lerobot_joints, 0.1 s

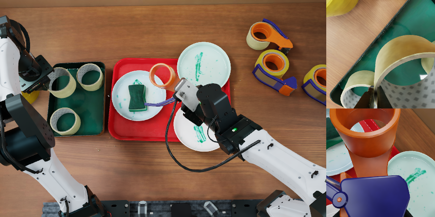R joints 37 82 41 2 6 -24, 329 -30 143, 69 37 -62, 68 -63 37, 40. L joints 22 120 105 -76 0 -18, 367 407 129, -2 -1 -100, 66 -75 -1, 5. Camera 27 36 890, 33 1 -94, 0 -100 -2
{"right_j1.pos": 36.8, "right_j2.pos": 81.7, "right_j3.pos": 41.2, "right_j4.pos": 1.5, "right_j5.pos": 5.9, "right_j6.pos": -23.7, "right_grip.pos": 42, "left_j1.pos": 21.8, "left_j2.pos": 120.1, "left_j3.pos": 105.0, "left_j4.pos": -76.0, "left_j5.pos": -0.1, "left_j6.pos": -18.2, "left_grip.pos": 5}

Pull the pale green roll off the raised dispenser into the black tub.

{"right_j1.pos": 36.8, "right_j2.pos": 81.7, "right_j3.pos": 41.2, "right_j4.pos": 1.5, "right_j5.pos": 5.9, "right_j6.pos": -23.7, "right_grip.pos": 0, "left_j1.pos": 22.3, "left_j2.pos": 120.8, "left_j3.pos": 99.7, "left_j4.pos": -71.9, "left_j5.pos": 0.2, "left_j6.pos": -17.4, "left_grip.pos": 0}
